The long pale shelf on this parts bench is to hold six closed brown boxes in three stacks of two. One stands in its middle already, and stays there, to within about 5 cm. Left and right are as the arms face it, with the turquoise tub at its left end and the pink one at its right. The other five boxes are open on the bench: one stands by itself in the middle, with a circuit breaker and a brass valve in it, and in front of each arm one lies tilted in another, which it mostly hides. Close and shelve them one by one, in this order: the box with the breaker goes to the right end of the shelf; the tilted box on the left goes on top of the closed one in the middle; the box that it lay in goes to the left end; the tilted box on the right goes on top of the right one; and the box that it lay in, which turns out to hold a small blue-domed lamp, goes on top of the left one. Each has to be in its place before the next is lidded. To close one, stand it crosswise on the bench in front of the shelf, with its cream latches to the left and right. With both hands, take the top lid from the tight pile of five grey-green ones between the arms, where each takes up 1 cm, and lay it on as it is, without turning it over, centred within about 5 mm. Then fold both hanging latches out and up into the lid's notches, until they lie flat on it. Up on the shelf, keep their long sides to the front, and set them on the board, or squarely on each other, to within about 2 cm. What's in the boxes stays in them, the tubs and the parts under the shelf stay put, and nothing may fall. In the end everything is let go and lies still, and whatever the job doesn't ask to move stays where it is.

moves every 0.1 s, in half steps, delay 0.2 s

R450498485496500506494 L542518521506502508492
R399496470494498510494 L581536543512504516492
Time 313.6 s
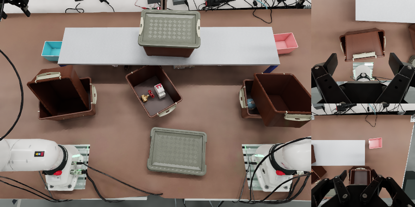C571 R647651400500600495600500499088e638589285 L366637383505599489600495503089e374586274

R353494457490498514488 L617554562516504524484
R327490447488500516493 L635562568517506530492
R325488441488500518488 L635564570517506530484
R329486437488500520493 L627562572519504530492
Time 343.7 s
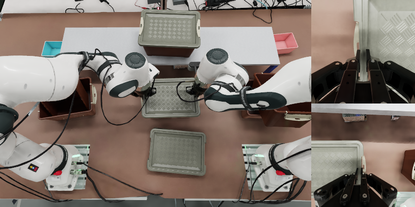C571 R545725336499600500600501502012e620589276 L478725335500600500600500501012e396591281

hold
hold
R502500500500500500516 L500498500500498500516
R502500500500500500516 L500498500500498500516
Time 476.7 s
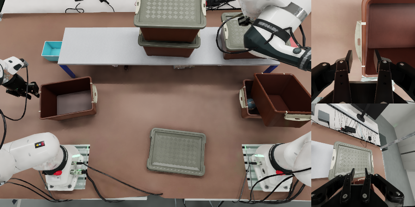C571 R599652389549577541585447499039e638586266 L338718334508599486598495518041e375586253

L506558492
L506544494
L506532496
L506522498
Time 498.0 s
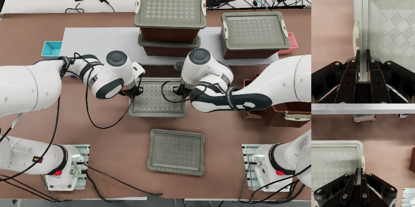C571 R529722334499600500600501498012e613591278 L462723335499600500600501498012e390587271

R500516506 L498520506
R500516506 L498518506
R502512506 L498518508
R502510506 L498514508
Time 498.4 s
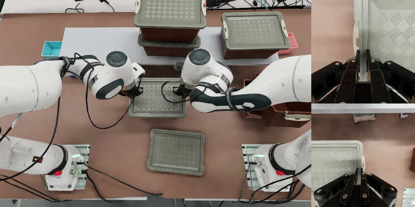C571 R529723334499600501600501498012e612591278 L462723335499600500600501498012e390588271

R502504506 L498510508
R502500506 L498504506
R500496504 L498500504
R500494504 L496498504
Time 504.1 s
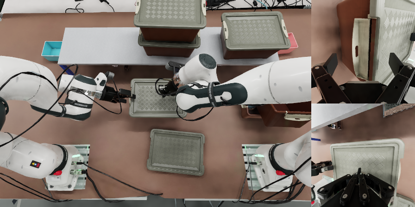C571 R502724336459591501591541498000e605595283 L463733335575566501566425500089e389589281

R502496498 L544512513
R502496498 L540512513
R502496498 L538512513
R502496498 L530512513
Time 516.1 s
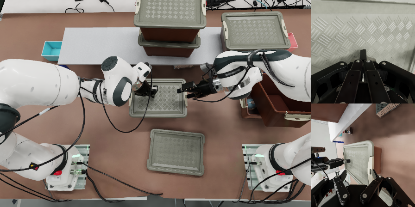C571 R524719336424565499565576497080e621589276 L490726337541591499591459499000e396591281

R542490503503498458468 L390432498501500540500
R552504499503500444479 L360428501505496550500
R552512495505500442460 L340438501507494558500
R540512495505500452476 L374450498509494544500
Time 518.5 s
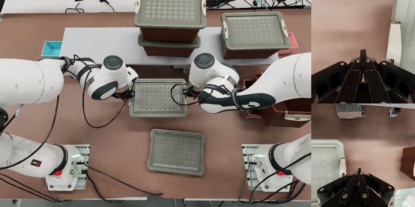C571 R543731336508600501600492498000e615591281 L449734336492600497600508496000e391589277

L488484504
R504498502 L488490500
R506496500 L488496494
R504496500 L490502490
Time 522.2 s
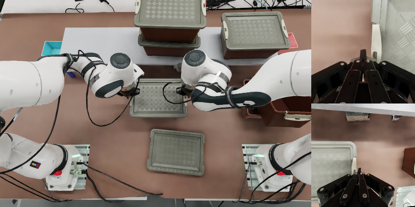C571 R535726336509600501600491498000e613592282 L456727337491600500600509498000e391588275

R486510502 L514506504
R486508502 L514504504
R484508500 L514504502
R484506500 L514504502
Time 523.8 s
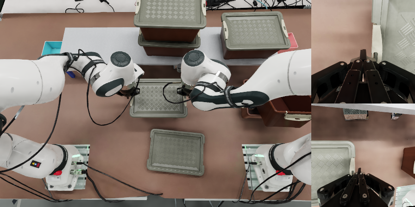C571 R537727336511599500599489497000e612592282 L456727337491600498600509499000e391588275

R544454493532416487500 L454458497507500464500
R538466491544386475500 L458470499509500454500
R530476483551372469500 L460480499509500450500
R530480483549366463500 L464482495509498450514
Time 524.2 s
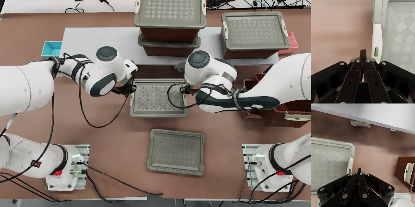C571 R540722338512599511597486520000e616590277 L455722337504600497600496499000e387587267

R534480487549366457500 L468482495509498450500
R538480491547368449500 L472480497511498450500
R540480493547370445500 L474480498511498448492
R540482489547374441500 L476480496509498448492
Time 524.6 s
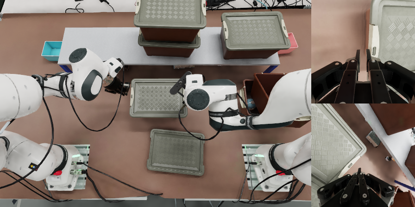C571 R539721338511588546560457568000e618588272 L454720338531595498595469500014e383586262

R540484487547378437500 L476480496509498448492
R536482477549390441500 L478478496507498448500
R533480467551398447500 L482476492507498446500
R523476452551412459514 L488480492507498452510
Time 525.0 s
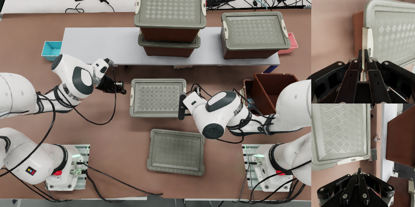C571 R540720338496571570495430571000e620588269 L453719340555583501583445500006e379585263

R519474444553422469500 L492488490507498460510
R513470438550432479506 L498502488504498474530
R511472434550436485494 L502516490504498484520
R513476442544448489504 L504528490502498492539
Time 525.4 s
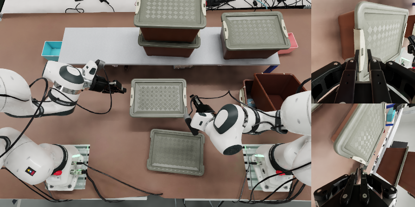C571 R538720332472556578453421539013e621587266 L454717341573568503568427499016e377585265

R515482450538456493509 L506534492502498494527
R517492468526472494530 L510536496502500496540
R518502484516484494520 L514536498504500498530
R518514494510492496539 L508526500504498498519
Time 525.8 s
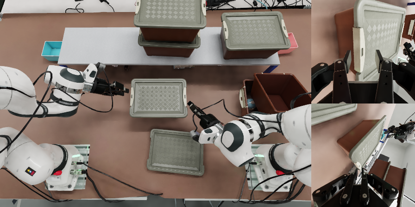C571 R534718324452541578443418508017e621587263 L456720339576565503565424500051e379586268

R516522500506496496526 L502518500504498498507
R514530500504498496539 L496508500
R512532498502500496529 L492502498
R510524498502500496520 L492498498
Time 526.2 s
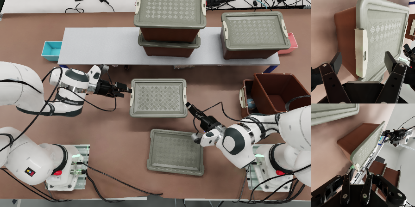C571 R534719322449537577443418502051e619588264 L458723340576565502565424500076e383587273

R512516498500498496511 L492498496
R514508498 L490500494
R518500500 L490502492
R520498502 L490500492
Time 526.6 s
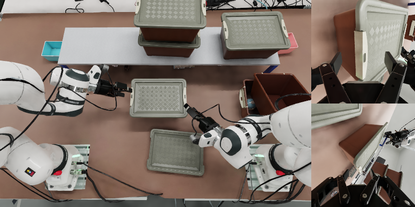C571 R532723322449538577442418502076e615589268 L458723340577564503564423499076e383587273

R522498502 L492498496
R522498502 L496494498
R522498502 L498492500
R518496504 L500492500
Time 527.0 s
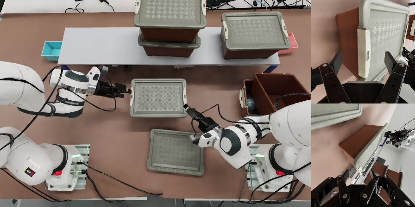C571 R532723322449538577442418502076e614589268 L457725339576565504565424499076e383587273

R512492504 L500492498
R506488504 L500494498
R502490500 L498496498
R500492498
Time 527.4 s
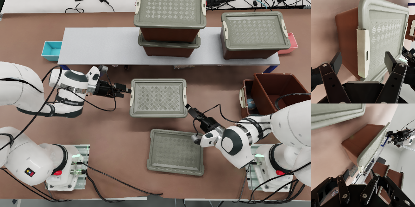C571 R535724322449538577441419502076e615589268 L457724339577564504564423499076e383587273

hold
hold
hold
R500504502
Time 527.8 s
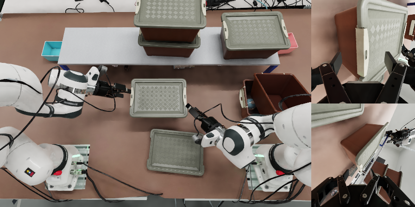C571 R535722322449538577441419501076e616588266 L457723339577564504564423498076e382586272

R500504502
R500504502
R498504500
R498504500
R498504500
R498504500
R492512510 L508510502
R486518518 L514518502
R477526528 L520526504
R473532536 L526534504
R471532537 L530534505
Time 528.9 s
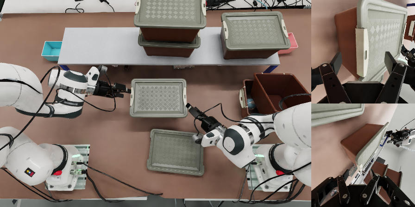C571 R535722323448538577441419500076e616588267 L457723339577564505564423499076e382586272

R471530535 L532534509
R473526534 L532530509
R475520532 L532528511
R482514524502502500487 L526524508502504502488
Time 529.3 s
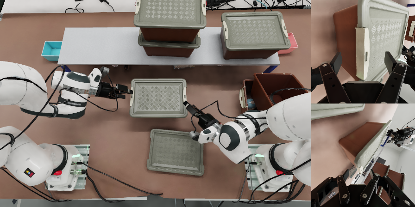C571 R532725327448538577441419501076e613590271 L460725339577563505563423500076e384587274

R486512518502502500487 L520522508502504504488
R490510510502502500488 L514518508502502504489
R492510508 L512518508
R492510508 L512516506
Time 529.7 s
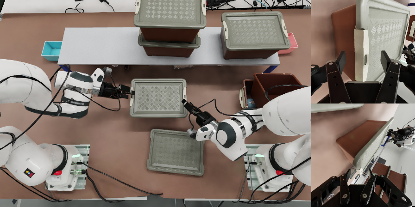C571 R530726329449538577441419501064e611591274 L462727339577564504564423500064e386588276

R492510508 L512516506
R494510506 L512514506
R494508504 L508512504
R496506500 L504508504
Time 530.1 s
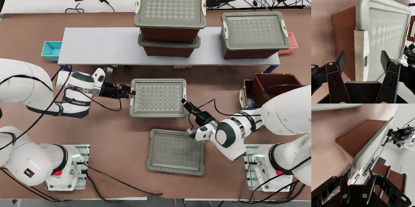C571 R530726330449538577441419501063e610591275 L462728339577564504564423500064e387588277

L500504502
R498498496
R498494496500498500486 L498496500500500498486
R500494496500498500486 L498494500500500498486
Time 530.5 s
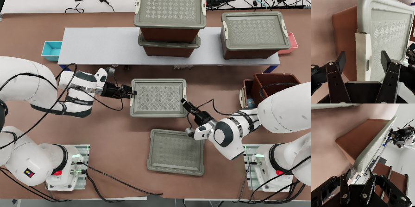C571 R529728331450538578441419501063e608592277 L464730340576565504565424499064e389589279

R500494498500498500486 L498494500500500498487
R502494500 L498494500
R502494500 L498494500
R502494500 L498494500
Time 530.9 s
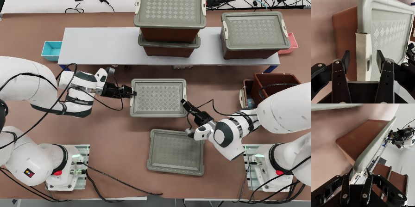C571 R529728330450538578441419501049e608592277 L464730340576565504565424499050e389589279

R502494498 L498494500
R502494498 L498494500
R502494498 L498494500
R504496498 L498494498
R504498500 L500494498
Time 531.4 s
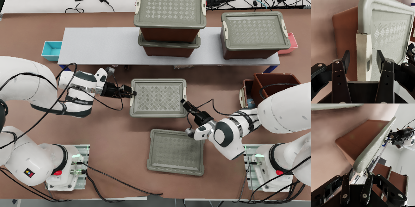C571 R529728330449538577441419501049e608592276 L463730340576565504565424499050e389589279

R504500500500500500460 L500496496500502500460
R506502500500502500460 L498496496500502500460
R506502500500500500460 L498498496500500500460
R504500500500500500467 L498500496500500500466
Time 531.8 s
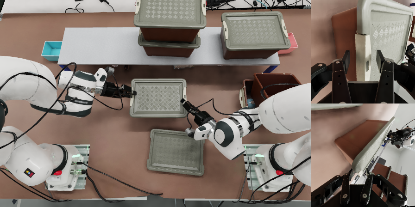C571 R529727330449538577441419501041e609592276 L463729340576564504564424499042e389589279

R502498500500502502473 L498500496500502500473
R502498500500502502473 L498500496500502500473
R502498500500502502473 L498500496500502500473
L498500496
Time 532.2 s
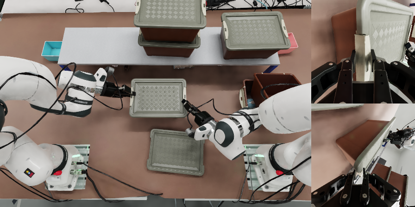C571 R529727330449538577441420501026e609592276 L463729340576564504564424499027e389589279

L498498496
L498498496
hold
R502492502500502500490 L500492498500500502490
R500484502500502498490 L500486498500500504490
R500474502500502494490 L502474498500500506490
R498464502500502492490 L504466498500500508490
R500458502500502492490 L504460498500498508490
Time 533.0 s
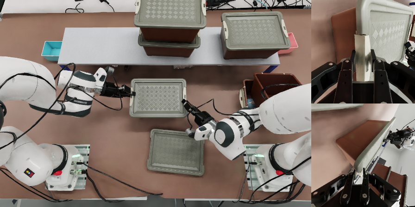C571 R529727330449538577441419501026e610591275 L463728340576564503564424499027e388588278

R500458502500500492490 L504460496502498506490
R500470500502500494490 L506472494502498506490
R502484500502500494490 L506484494500498506490
R502494500500502494490 L506496496500498506490
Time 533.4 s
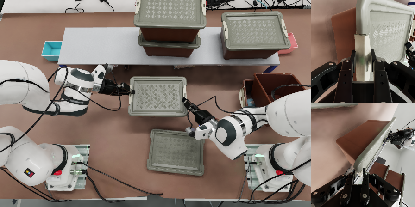C571 R529721330449539577440420501026e614589271 L463723340576565503565424498027e385587274

R502502500500502494490 L506504496500498506490
R502504500500502494490 L506506496500498506490
R502504502500502494490 L506506496500498506490
R500502502500502494490 L506506498
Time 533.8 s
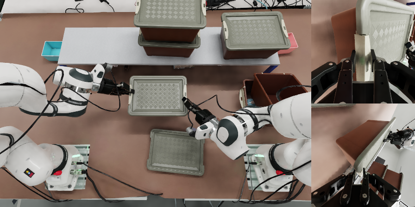C571 R529719330449538577440420500026e616589269 L463721340576565504565424498027e383587272

L504504500
R498500504 L504500504
R496498504 L502498506
R496498504 L502498506
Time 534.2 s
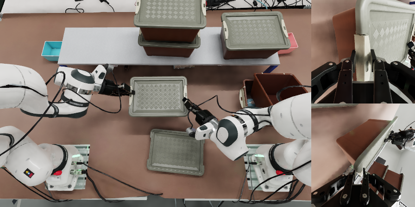C571 R529720330450539578438421500026e616589269 L463722339574567503567426498027e384587271

R496498504 L502498506
R496500504 L504498506
R496500504 L504498506
R496500504 L504498504
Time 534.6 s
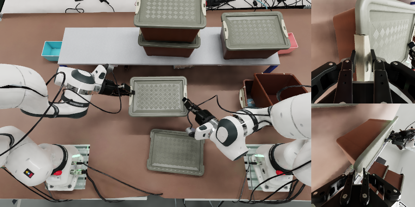C571 R529720330451540578438422501026e616589269 L463722339574567504568426498027e384587271

R496500504 L504498504
L504498502
L504498502
L504498500
hold
R472476501 L480476502
R448452501 L454452501
R424430501 L432428501
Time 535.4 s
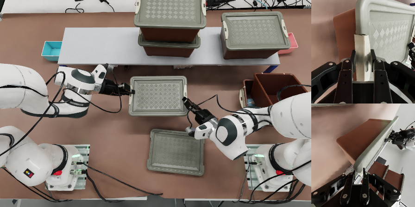C571 R529720330451540578438422501026e616589269 L463721340574567505568426499027e383586271

R410414496 L416412492
R406408492 L410404484
R404408488 L410406476498504496490
R406412484 L412408474496504496490
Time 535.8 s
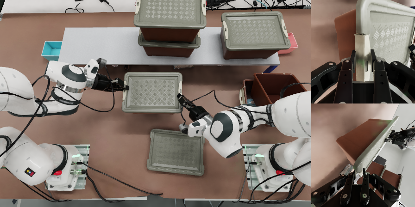C571 R519710333453540578438422503026e618588268 L453712344573568506569427499027e375586262

R408418482 L414412472496504496490
R408422480 L414416472496504496490
R410424480 L414420472496504496490
R408428482 L414424474496504498490
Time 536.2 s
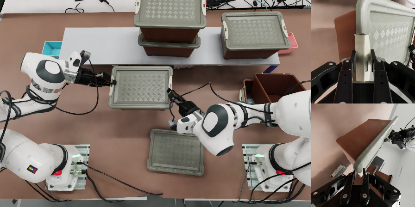C571 R508698333452540578438421503026e619588266 L442700344573568506568427499027e366587248

R406434484 L412430476496504498490
R404448488 L410442478
R402464490 L408452482496504500490
R424490493 L430472485496504502490
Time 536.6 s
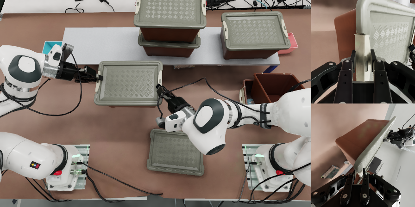C571 R496685333451539578439421501026e619588266 L430688344574566506567426498027e362590235

R422500497 L426478489494504504490
R416504500 L422480493494504504490
R430508499 L436484491494506504490
R420508501 L426484495496504504490
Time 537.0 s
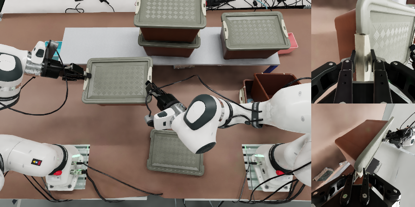C571 R485678333450539578439421500026e615589268 L420682344575566507566425498027e361593228

R412508500 L418486495496504502490e516496504
R426512499 L432492493496506502490e516496506
R416514500 L422494495496506502490
R408518502 L414498498494506502490
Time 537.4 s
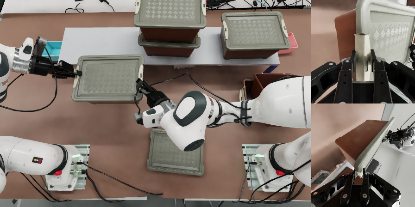C571 R476675334450539577439421500026e610591273 L410679345575566507566425498027e362593227

R424522501 L430502497494506502490
R416524502 L422506501494506502490
R408526504 L414508502492508502490
R424528503 L430508499492508502490
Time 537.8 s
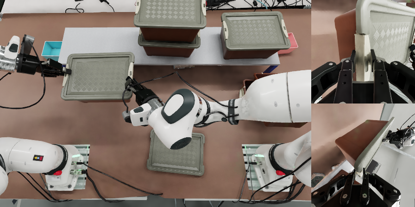C571 R466673336449538577439421499026e604594277 L400677346575566508566425498027e363593227

R416528506 L424508505492508502490
R412530510 L420508509492508504490
R410528520 L416508516492508502490
R407528528 L414510524492508502490
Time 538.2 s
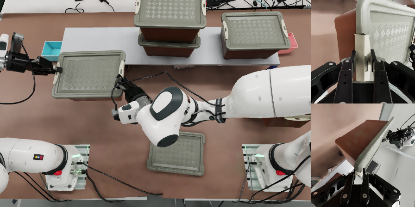C571 R456672338449538577439421499026e597599281 L390676348575566508566425498027e363591231

R413532536 L419512535492508502490
R421536545496504498490 L427514541492508504490
R431538553496504498490 L437516549492508504490
R439538559496504498490 L445516557492508504490
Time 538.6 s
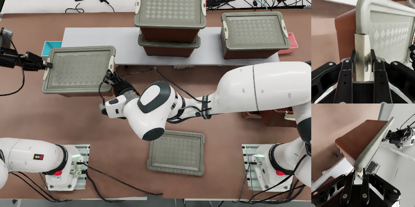C571 R446670343449538577439421499026e590605285 L380674353575566509566425498027e363589239

R453536571 L459518569492508502490
R463536579 L471520577492508500490
R474536588 L480522586492508500490
R480538592 L488524590492508500490
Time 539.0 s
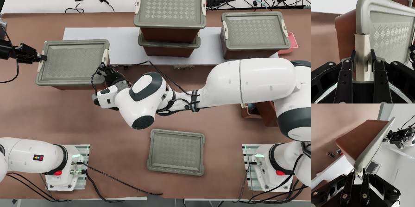C571 R439670353450538577439421499026e585612290 L373673363574567508567426498027e363587251

R485538566 L491522564492508500490
R485540568 L491524564492508500490
R485538570 L491522566492508500490
R483536552 L489520548492508500490
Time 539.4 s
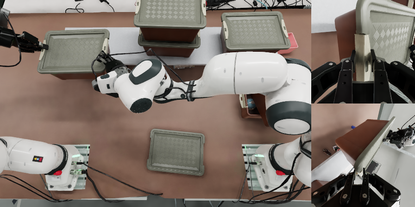C571 R438671366450538578439421500026e583616294 L372674376574567508567426498027e365586267

R483540562 L489522556492508502490
R485542570 L491524564492508502490
R483542554 L489524548494506502490
R485544564 L491526558494506502490
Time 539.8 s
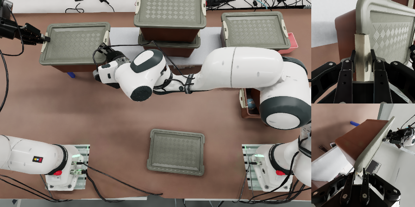C571 R438670376450538578439420500026e582620298 L373674387574566508567426498027e367588277

R485544570 L491526566492508502490
R483542554 L489526550492508500490
R483546558 L489528554492508502490
R481550554 L489532550492508502490
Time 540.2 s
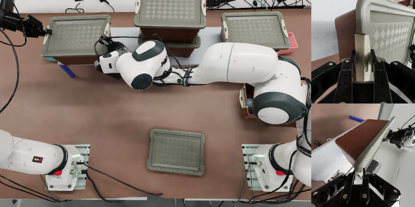C571 R439670386450538578439421500026e581625302 L373674397574566508567426498027e368590287

R481548542 L487530536492506502490
R481548538 L487530532492506500490
R481548532 L488528526492506500490
R481546528 L488526522492506500490
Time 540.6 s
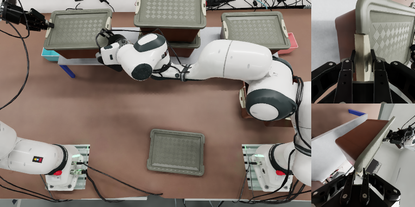C571 R439671395451538578439421500026e579630305 L373675406574567508567426497027e370594296

R482546518 L488526512492506500490
R484550514 L490528508490506500490
R484552510 L490528506490506500490
R486552510 L492530504490506500490
